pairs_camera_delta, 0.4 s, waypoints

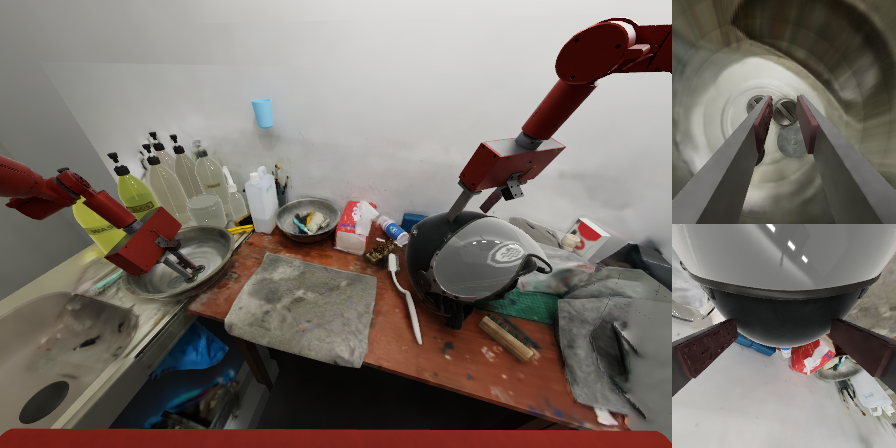R 302 -30 517, -12 63 77, -93 20 -30, 94. L -415 130 643, 35 70 62, 3 65 -76, 24. Base. Head 0 38. Camera 541, 0 -79 -61

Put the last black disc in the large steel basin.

R: position x=+0 y=+2 z=+1 rotation rx=-0.1 ry=+0.0 rz=+0.0 grip=+1 | L: position x=+50 y=-57 z=-56 rotation rx=-0.1 ry=+0.7 rz=+0.3 grip=-2 | base forward=+0 left=+0 turn_left=+0.0 | head pan=+0.0 tilt=-0.1
